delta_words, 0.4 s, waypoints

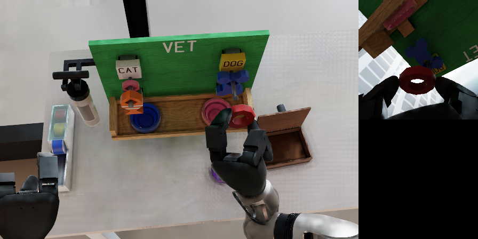R 104 586 285, 13 -6 99, -78 -62 6, 50, tips -14 52 130, -15 112 127, -47 42 59. L -231 591 197, -23 43 87, 47 -73 49, 46, tips 10 56 126, 10 110 133, 45 42 55. Camera 776, 0 90 44, 100 0 0

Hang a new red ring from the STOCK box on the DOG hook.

R left 5 up 12 away 3 tipaway 4 cw 1 close 18i500500500m500500500 L right 0 open 6t500501500i500500500
